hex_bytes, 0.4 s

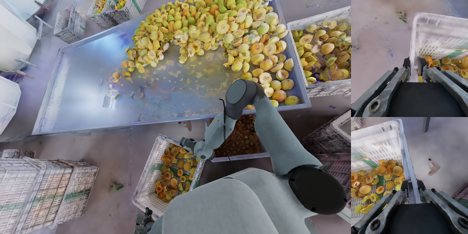R -307 990 130, -57 79 24, 48 9 87, 17. L -600 986 -313, -62 75 24, 29 -7 96, 16. Camera 1234, -34 89 31, 93 36 0

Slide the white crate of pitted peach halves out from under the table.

7898768408127F27ECAFD7A37808398037FB811AFD
